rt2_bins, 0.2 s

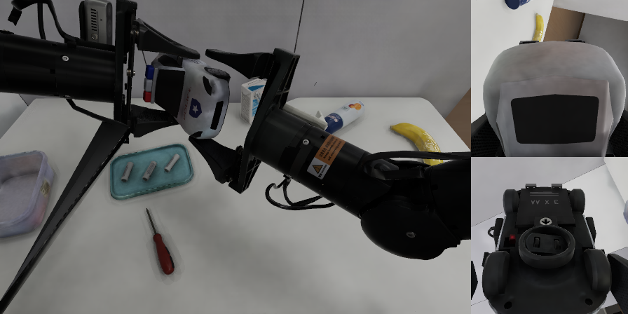R 252 8 282, 62 79 5, -27 27 -92, 100. L 292 48 276, 27 -90 -34, 29 -26 92, 79. Camera 3 -15 465, 66 -2 -75, -2 -100 1

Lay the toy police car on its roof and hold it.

0 128 128 128 128 128 128 0 128 128 128 128 128 128 158
